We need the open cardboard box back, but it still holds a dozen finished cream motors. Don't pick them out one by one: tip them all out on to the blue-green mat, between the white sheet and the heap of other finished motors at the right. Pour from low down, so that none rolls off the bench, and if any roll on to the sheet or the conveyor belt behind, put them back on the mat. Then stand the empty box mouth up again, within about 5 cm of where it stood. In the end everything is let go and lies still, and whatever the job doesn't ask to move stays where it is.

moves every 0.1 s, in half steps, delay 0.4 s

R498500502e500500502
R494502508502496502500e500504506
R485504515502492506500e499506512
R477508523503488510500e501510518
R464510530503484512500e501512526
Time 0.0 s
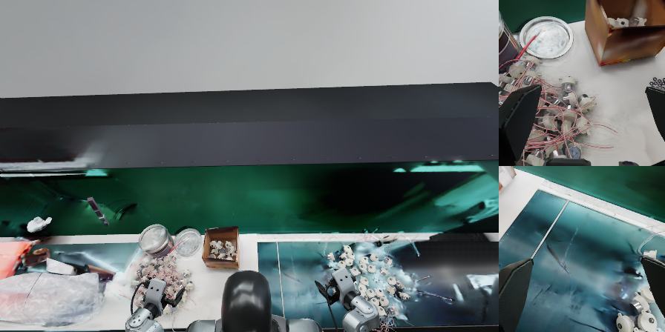C548 R565715307465559573591501542082e568713245 L427721302527559577595498469082e432718241

R454510538505480514500e500514532
R444510543505476516500e500514540
R433510546505472518500e498516546
R421508550505470518500e495516552
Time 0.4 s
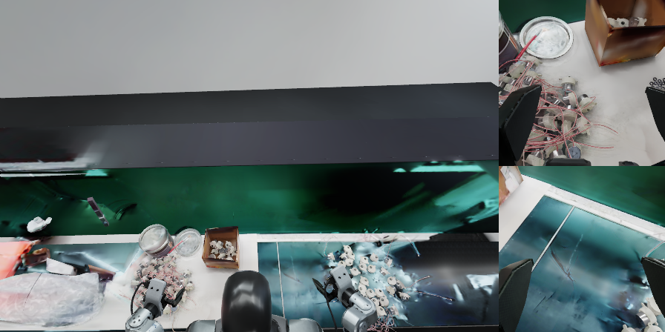C548 R562716311460557572588504546082e568714247 L427721302527559577595498469082e432718241

R411508549505466518500e495514556
R399506547503464518500e493512560
R391504544503460518500e491508564
R382500538503458516500e486506567
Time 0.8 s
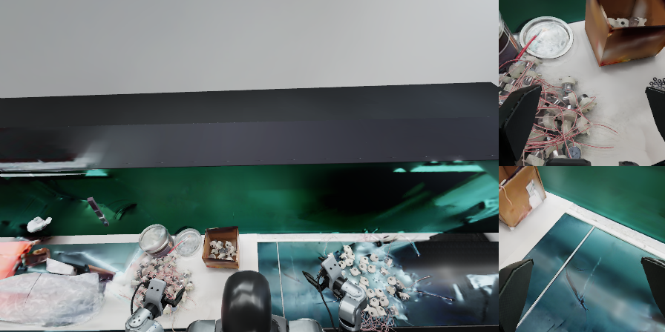C548 R552717319445549568581510558082e568717254 L427721302527559577595498469082e432718241

R376498531503458514500e484502567
R373496523503458512500e482498569
R371498515504458508500e480492569
R369498507502458504500e478488569
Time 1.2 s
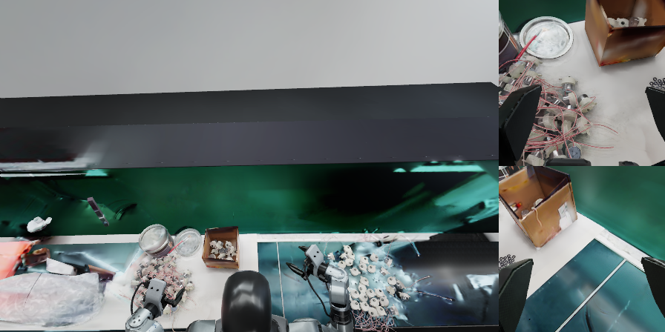C548 R536717328427540556565516574082e566718265 L427721302527559577595498469082e432718241

R372500497502460500500e476482569
R378504489500462498500e474478567
R387510484500464494500e473476561
R395514480503468490500e471472559
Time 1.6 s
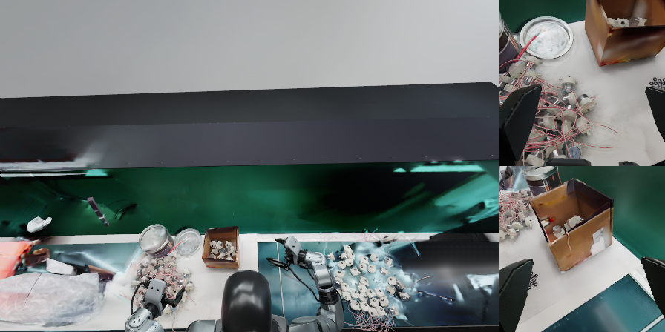C548 R515717333414534538545517588082e563718278 L427721302527559577595498469082e432718241

R407518479503472486500e471468555
R417522480505474484500e473466551
R429524480505478482500e473464547
R441528483505482482500e474464541
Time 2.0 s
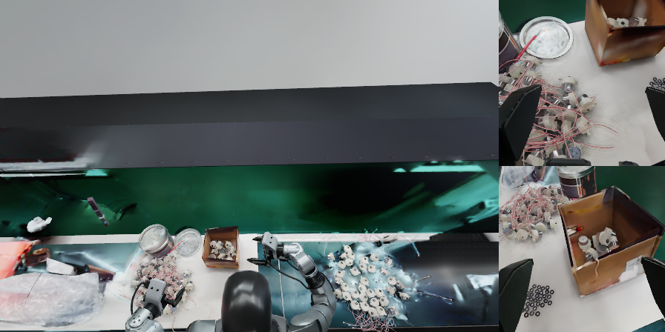C548 R495718332409537519526515595082e559714289 L427721302527559577595498469082e432718241

R453528487507486482500e476466535
R462526492507488482500e476466531
R470522496509492482500e479468527
R476518501509494484500e481470523
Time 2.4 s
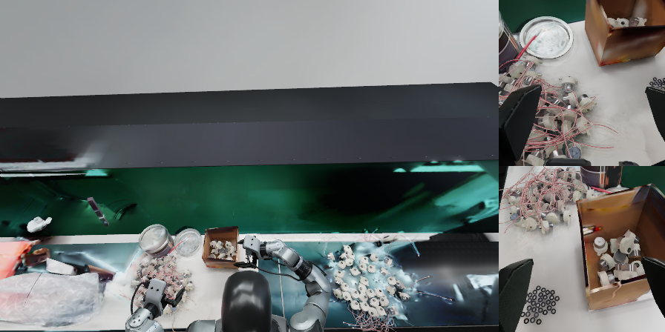C548 R481723330412547507514511598082e555708298 L427721302527559577595498469082e432718241

R482514503509496488500e483474519
R486508505509496490500e485478515
R488502505508496494500e489482511
R490494505506498496500e491486510
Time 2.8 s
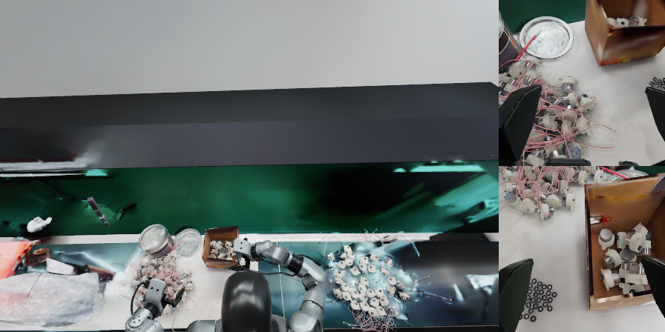C548 R476729328418557504509506599082e551703303 L427721302527559577595498469082e432718241

R490488503e494490506
R492484504
R492482504
R492480504504498504500
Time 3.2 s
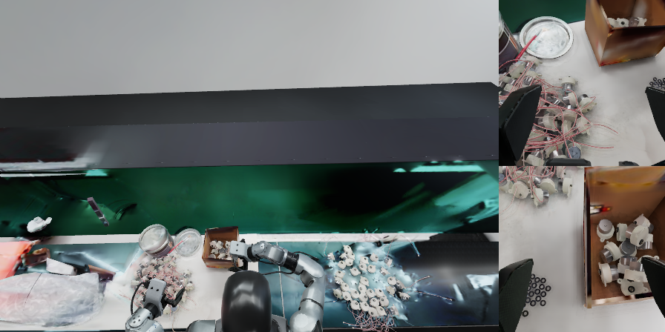C548 R475733329423563505508502600082e549700305 L427721302527558577595498469082e432718241

R492480506504498504500
R492484504
R494488504
R496492502
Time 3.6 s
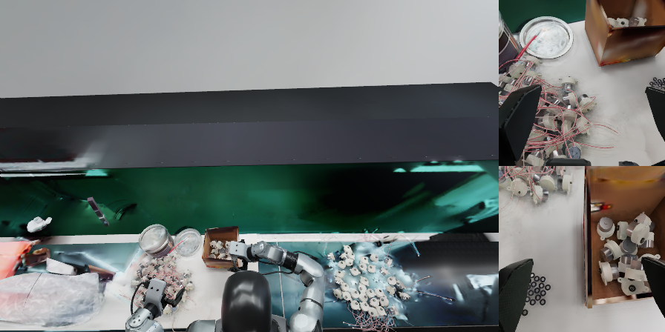C548 R475733329423564505508502600082e549699305 L427721302527558577595498469082e432718241

R498496500
hold
hold
hold
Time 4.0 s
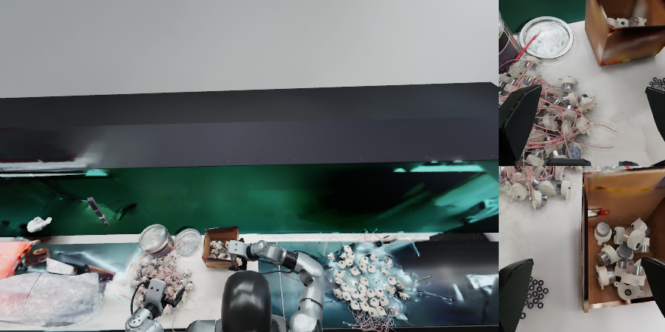C548 R474731329422563506508500600082e548699306 L427721302527558577595498469082e432718241

R496512500500500500460
R492524500500500500460
R490534501502500500468
R496536502502500498487
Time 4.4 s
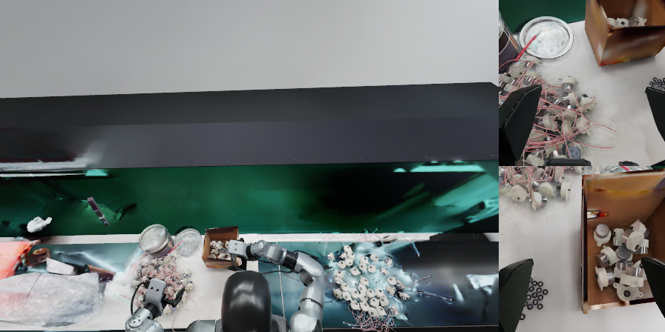C548 R474731330422562506508500600082e548699306 L427721302527558577595498469082e432718241

R494534502
R494536502
R494540502
R496538502
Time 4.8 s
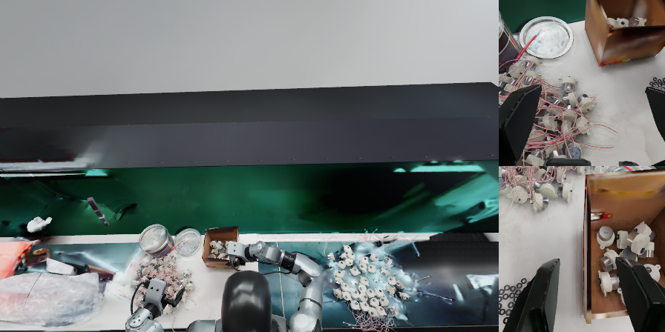C548 R472734329421561505507501600040e547701305 L427721302527558577595498469082e432718241

R496534500
R496532500
R496532498
R496530498
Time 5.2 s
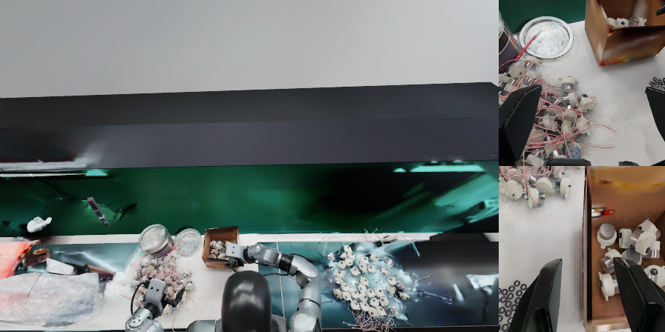C548 R470739330421561506507500600038e545703305 L427721302527558577595498469082e432718241

R496528498
R498524498
R500518498500498498462
R502512496500498498462
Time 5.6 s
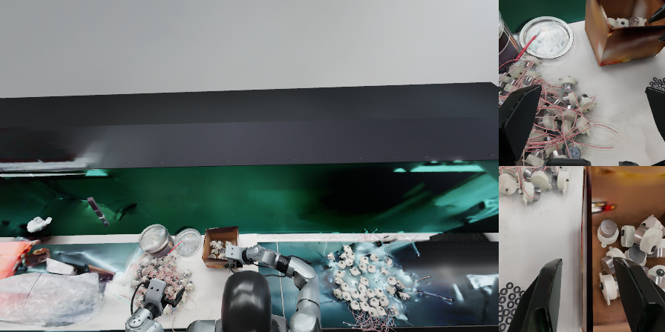C548 R469743330421561506507500600038e543705304 L427721302527558577595498469082e432718241

R502508496500498498476
R502508496500498498495
R502508496
R502508496
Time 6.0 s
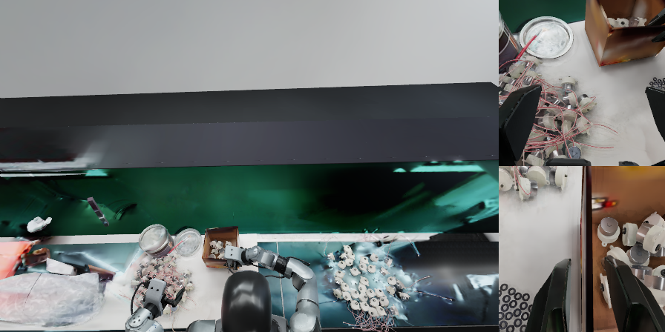C548 R468745330421561506507500600014e542706304 L427721302527558577595498469082e432718241

R502508496
R502494496
R502482498
R502470496
R500458500
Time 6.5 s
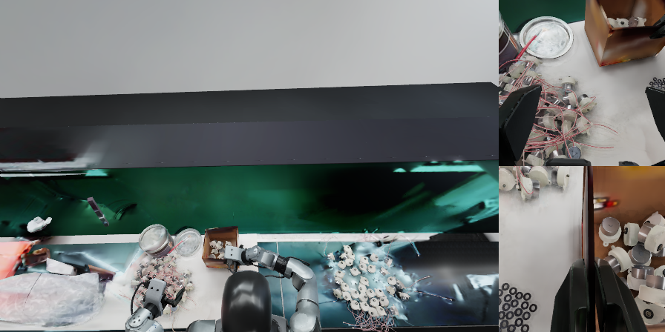C548 R468746330421561505507500600004e542706304 L427721302527558577595498469082e432718241

R496464502
R492470502504500506496
R488472503506498506496
R488474505506498506496
R488474505506498508496
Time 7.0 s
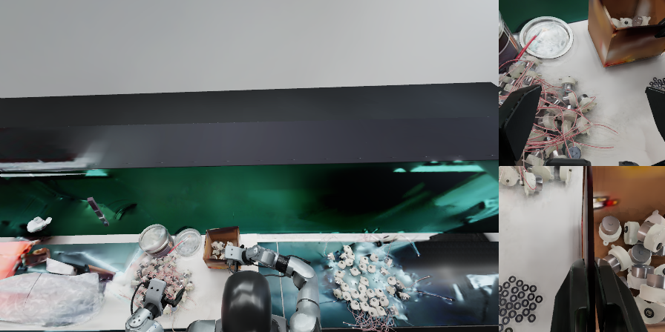C548 R470744329424565504507502600004e543705305 L427721302527558577595498469082e432718241

R488474505506498508496
R488476505506498508496
R490480505506498506496
R492484504506498506496
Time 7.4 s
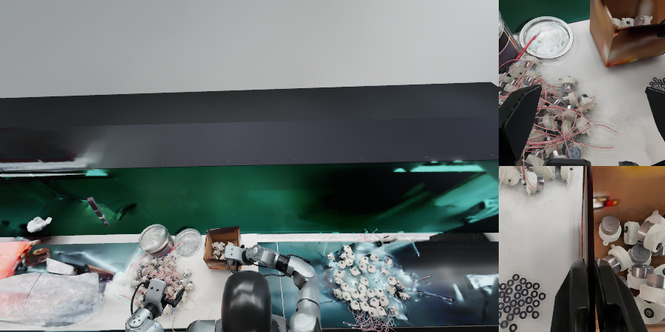C548 R470744329425566504507503600004e543704305 L427721302527558577595498469082e432718241

R496492502
hold
hold
hold
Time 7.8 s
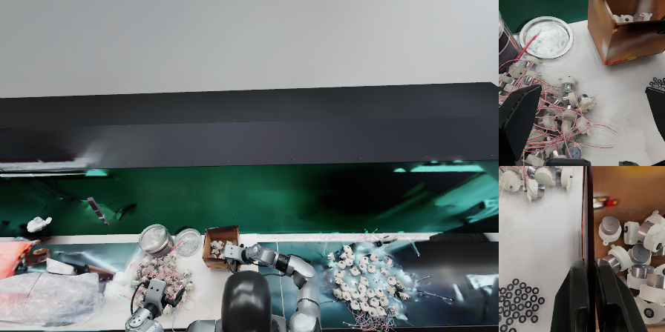C548 R469741329423564504506501600004e543704305 L427721302527558577595498469082e432718241

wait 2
R516488495491508510496
R533476488485514521496
R543466482478520531496
R537460476478518535496
R530450472480516539496
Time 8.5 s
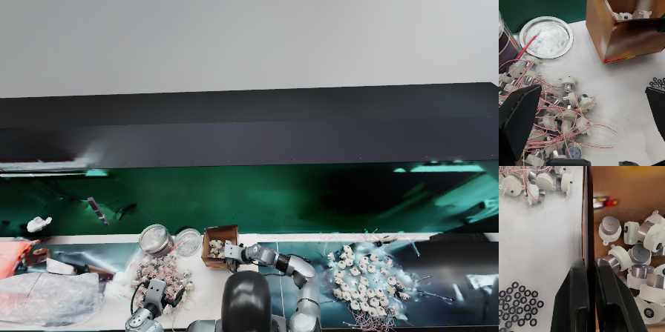C548 R469740329422562505506501600004e545704304 L427721302527558577595498469082e432718241

R525446473482516539496
R527448475482516539496
R529450474480516539496
R529450474480514539496
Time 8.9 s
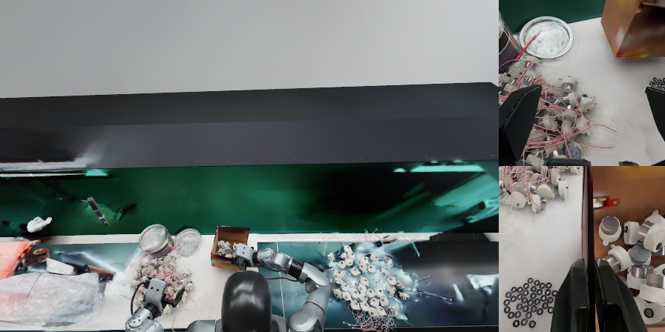C548 R478738327415552509519514597004e555707298 L427721302527558577595498469082e432718241

R527448473480514539496
R527450475480514541496
R527450475480516541496
R527454475480514541496
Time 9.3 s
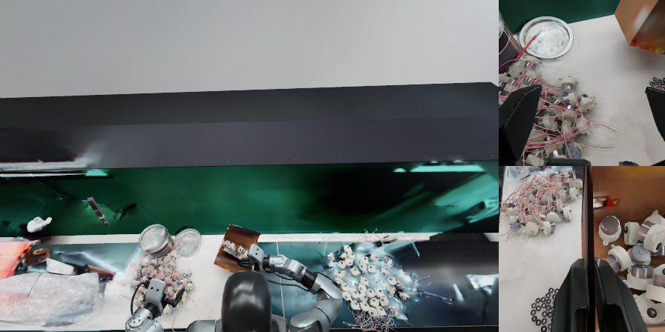C548 R485732325408536517528529591004e563710289 L427721302527558577595498469082e432718241

R525452473480514543496
R525452473480514543496
R525454473480514543496
R523456473482512543496
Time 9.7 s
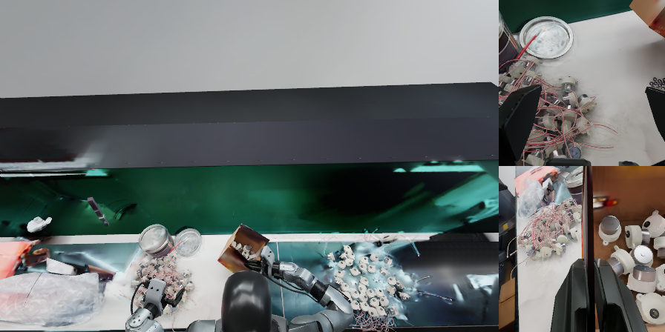C548 R492727322406521527533545583004e569711279 L427721302527558577595498469082e432718241

R521456473482512543496
R519458473482512543496
R517460473480512543496
R513464473480512545496
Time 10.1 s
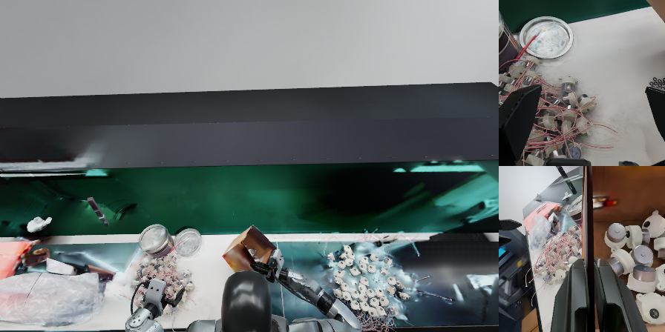C548 R498722320408506538534560572004e572711269 L427721302527558577595498469082e432718241

R509466474482512545496
R509480472488508541496
R510494470494504538496
R510504470496500534496
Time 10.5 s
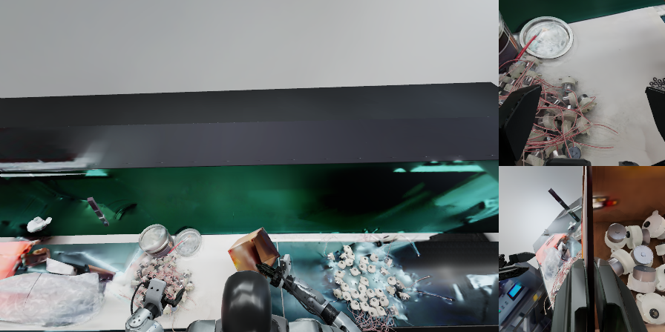C548 R503718319414494551530574560004e573711261 L427721302527558577595498469082e432718241

R508514470496500532496
R508518466496500530496
R506518464496500530496
R504516466498498530496
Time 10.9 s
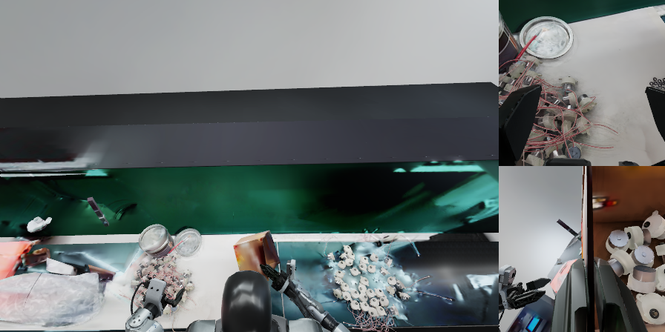C548 R507717318423482561522582553004e571713254 L427721302527558577595498469082e432718241

R502518466498498530496
R500518464498496530496
R496510466497494524496
R496506466497494526496
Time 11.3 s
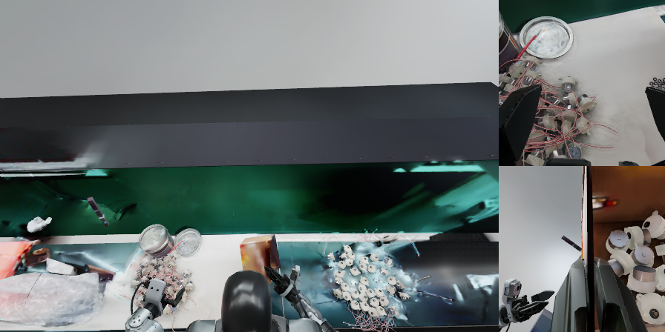C548 R511721317430474566515585550004e567716250 L427721302527558577595498469082e432718241

R498504464496496528496
R500506464498496530496
R498504466498496530496
R496502466498496530496
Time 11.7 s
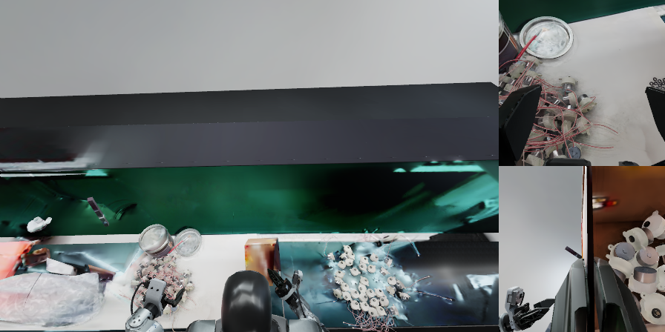C548 R514725316435468569511586549004e564718248 L427721302527558577595498469082e432718241

R494500466496494528496
R494498468499492526496
R494494468501492526496
R490492469501492524496
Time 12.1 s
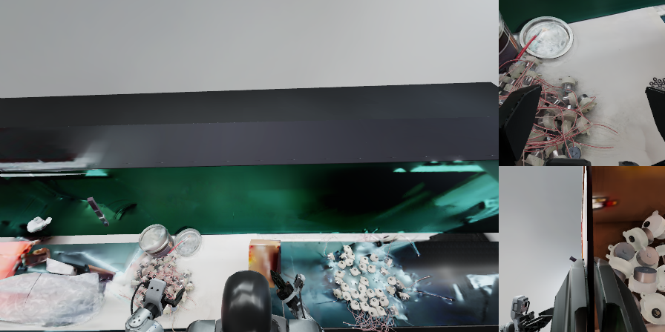C548 R517727315442463573505587548004e562719246 L427721302527558577595498469082e432718241

R490490469501490522496
R490492471501490522496
R492494472501490522496e483504483
R492494472501492522496e481506481
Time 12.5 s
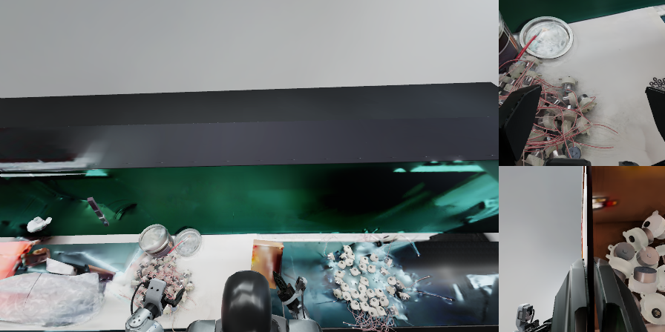C548 R519728315447460575501588548004e561720245 L427721302527558577595498469082e432718241

R490490469503490522496
R488490469503488520496
R486490469503488520496
R488492471503490520496
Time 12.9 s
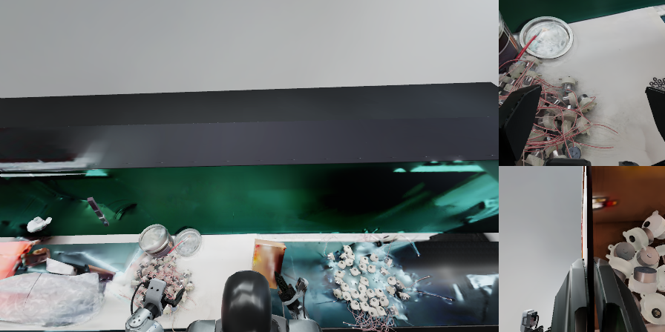C548 R521728315452457576497588548004e560721245 L427721302527558577595498469082e432718241

R490492471503490522496
R490490471503490522496
R487490473501490520496e481504483
R488488471503490520496e479504481
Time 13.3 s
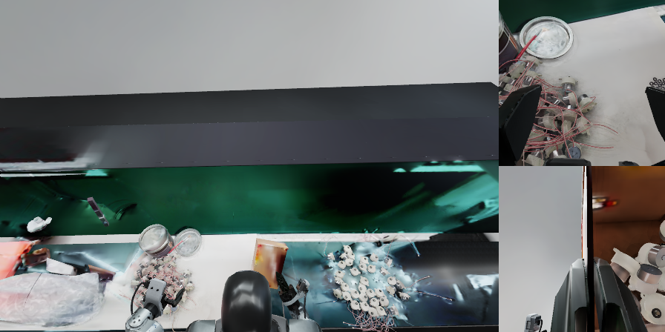C548 R522728315453455576495587548004e558721244 L427721302527558577595498469082e432718241

R488488471503490520496
R488492469503486520496
R486492471503488520496
R484492471503488518496
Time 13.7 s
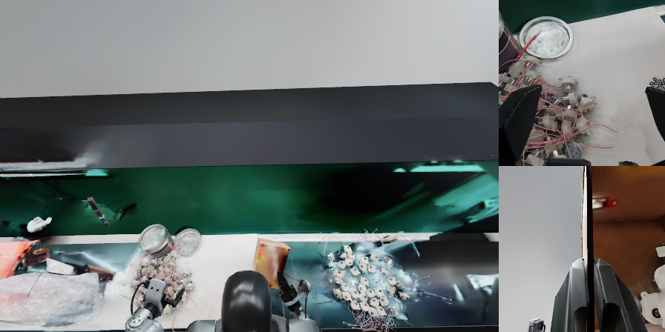C548 R524728315457453577493587549004e557722244 L427721302527558577595498469082e432718241

R481490473503488516496
R481488473503488516496
R481488473501488516496
R481488473501488516496
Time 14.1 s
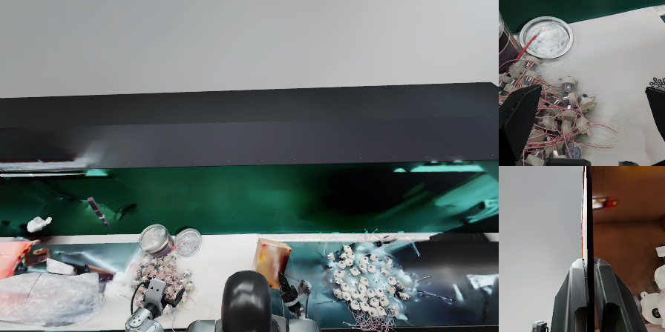C548 R524728314458452577491587549004e556722243 L427721302527558577595498469082e432718241

R481490477501488514496
R487490485503492510496
R494496494
hold
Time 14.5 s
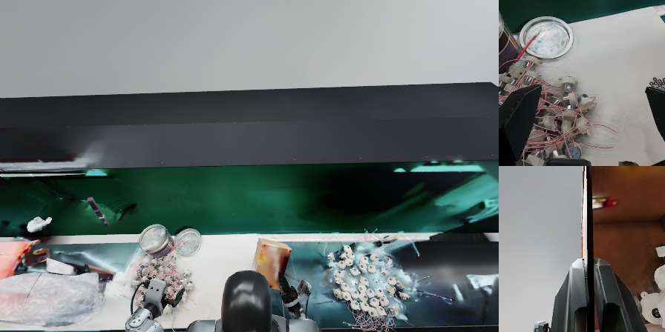C548 R524728313459451577489586549004e555722243 L427721302527558577595498469082e432718241

R504500496500500504496
R508500494500502506496
R512500497500502508496
R512502499499504510496
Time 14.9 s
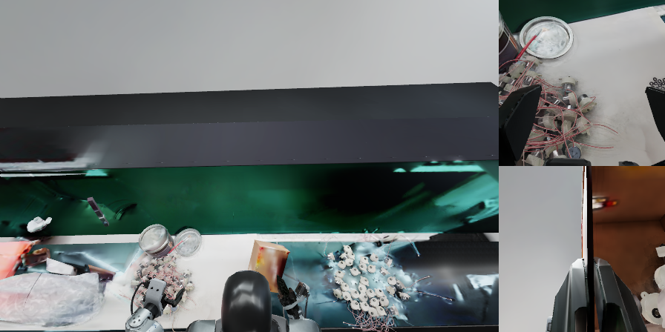C548 R522727311458448574483585550004e555722242 L427721302527558577595498469082e432718241

R514504501499504510496e484506495
R514504501500504508496e480506493
R514504501500502506496
R512504501500500506496
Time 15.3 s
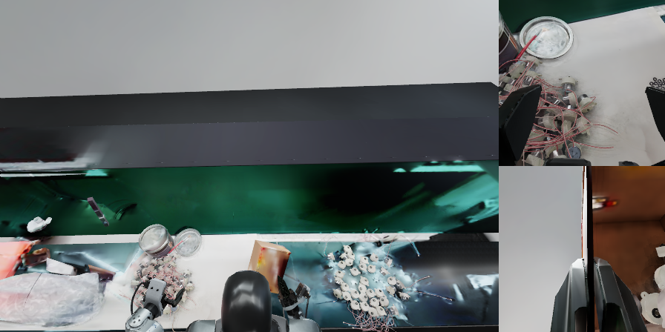C548 R523726310460446574480584550004e555722241 L427721302527558577595498469082e432718241

R512506501498500508496
R514504501498502508496
R516504501500502508496e484506497
R514504501500502508496e480506495
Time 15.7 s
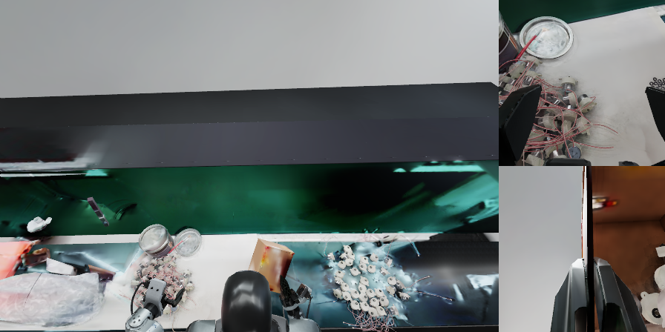C548 R525726311466443575476582551004e552723241 L427721302527558577595498469082e432718241

R514506501498500508496
R512508501498498506496
R512508501498500508496
R514506501497500510496
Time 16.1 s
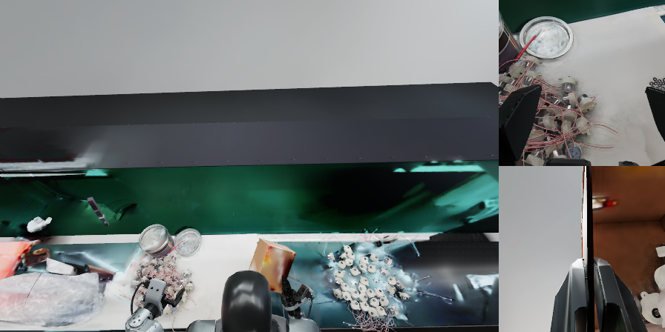C548 R527726311470441575472581552004e552723241 L427721302527558577595498469082e432718241

R516504501497500510496
R514504501497500512496e482506499
R516506501497500510496e480508499
R516506501500498508496
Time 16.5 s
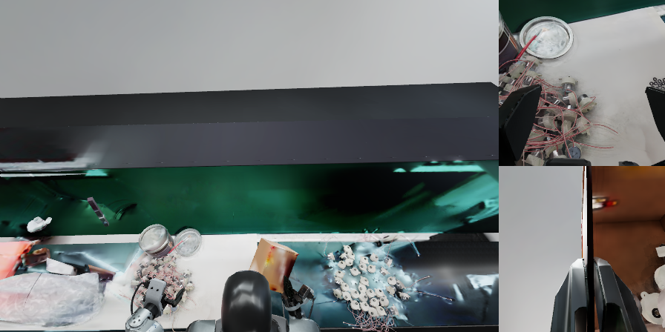C548 R529727311472440575469580552004e550724241 L427721302527558577595498469082e432718241

R514508501498494508496
R514506501497498510496
R518504501497498512496
R520502503497500510496e488506503
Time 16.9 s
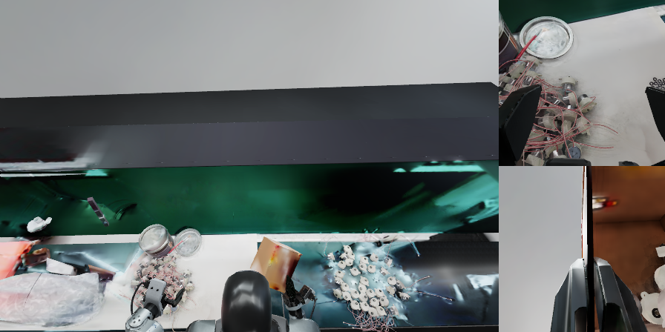C548 R532726311477439575464577552004e548725241 L427721302527558577595498469082e432718241

R518504503497498512496e484506503
R518502503497498510496
R514506503496494508496
R516504503497496510496
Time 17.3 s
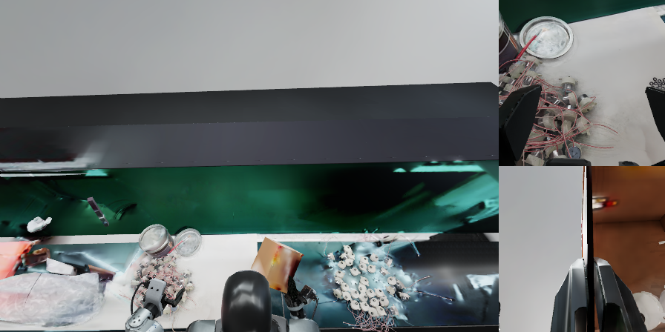C548 R534727311479438575460576552004e548725241 L427721302527558577595498469082e432718241

R518504503497498512496
R520504503495498512496e488506505
R520504505495498512496e486506505
R520506507495498512496
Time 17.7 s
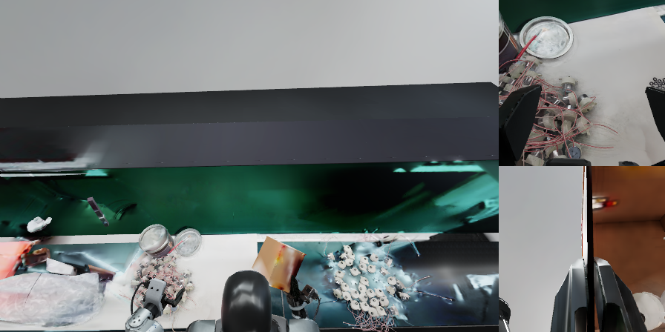C548 R536726311482436575455573552004e546726242 L427721302527558577595498469082e432718241

R518508509493494510496
R519506511493496512496
R523504511493496512496
R525506513493498512496e491506512
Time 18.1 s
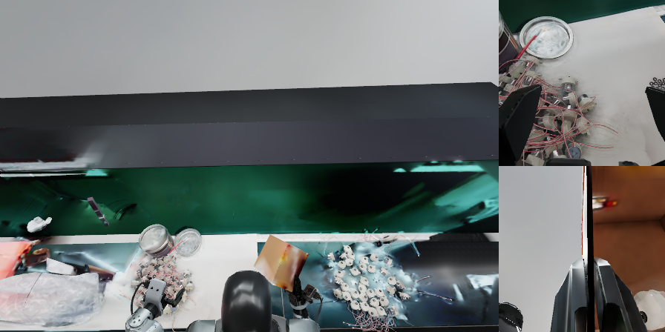C548 R539725311486434574450569553004e545727243 L427721302527558577595498469082e432718241

R523508513491496510496e487508513
R521510513491498510496
R517512511490494507496
R519510511492496508496
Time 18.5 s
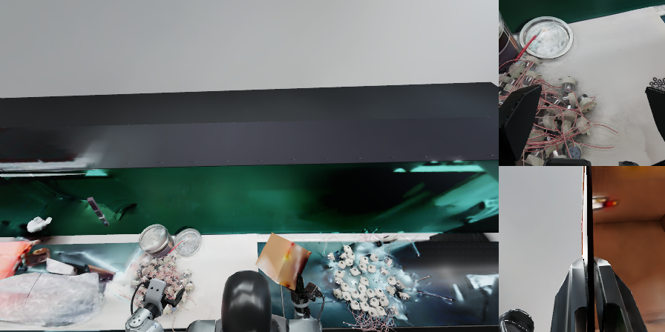C548 R542724313489433573445565552004e546727245 L427721302527558577595498469082e432718241

R521506513491496510496
R523506513494498508496e495506516
R515508511492496506496e489506513
R516510509492496504496
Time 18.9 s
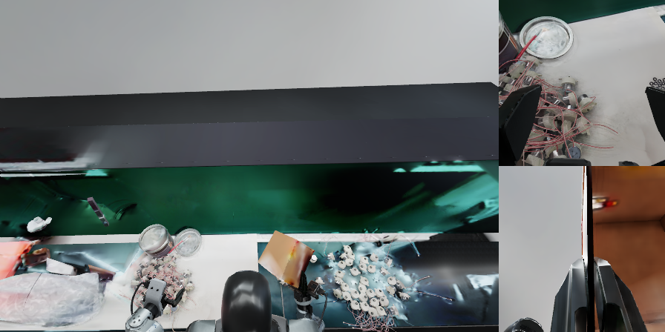C548 R545723314493432573440561552004e544729247 L427721302527558577595498469082e432718241

R511512511490494501496
R513508513492496504496
R513508511492496504496
R514506509494496504496e493504514
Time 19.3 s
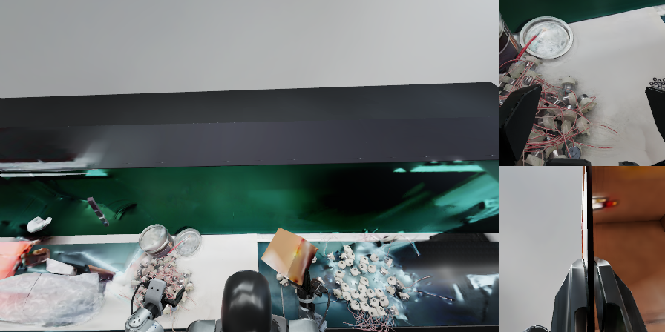C548 R549722315497431572438558553004e544729249 L427721302527558577595498469082e432718241

R512506509494496504496e491506516
R510508509494496502496
R508510508490496501496
R505510510492494502496
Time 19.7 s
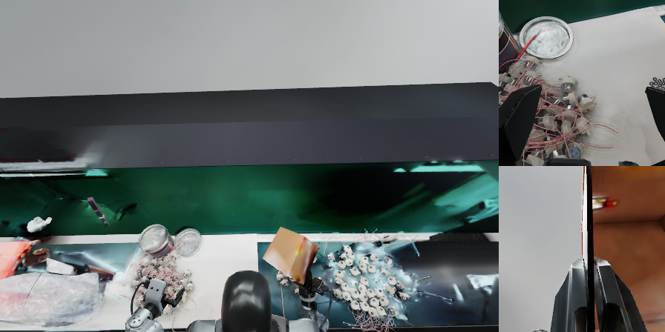C548 R551722317497431572436557551004e544730250 L427721302527558577595498469082e432718241

R508506508494496504496
R506506506494496504496
R508506506494498504496
R506508506494496502496
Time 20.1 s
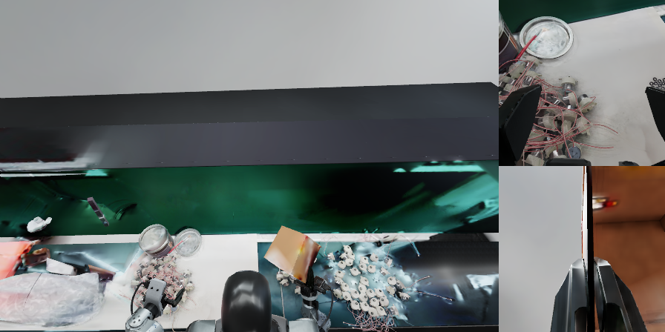C548 R552721318497431573435556551004e543730252 L427721302527558577595498469082e432718241

R508506508494496502496
R508506508494496502496e499502512
R510504509494496504496e497502514
R508506506494496504496
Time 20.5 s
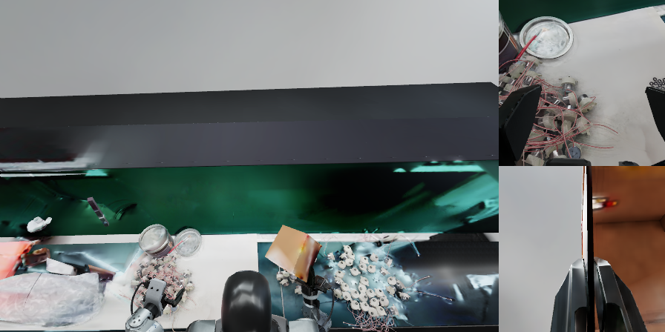C548 R553721318498431573434556551004e543730253 L427721302527558577595498469082e432718241

R506510506492494502496
R506508508494494502496
R504506508496496502496
R502506506
